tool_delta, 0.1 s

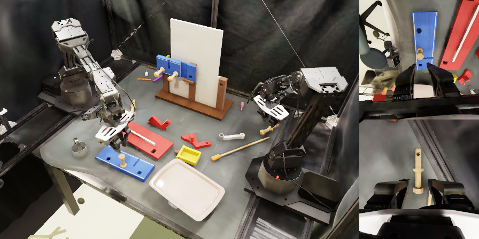R 371 800 849, 24 96 14, 51 0 -86, 31. L -201 736 656, 0 100 -2, 45 2 89, 26. Camera 855, 0 68 74, 100 0 0

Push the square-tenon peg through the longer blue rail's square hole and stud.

R500500500500500500501 L503499502499501501501
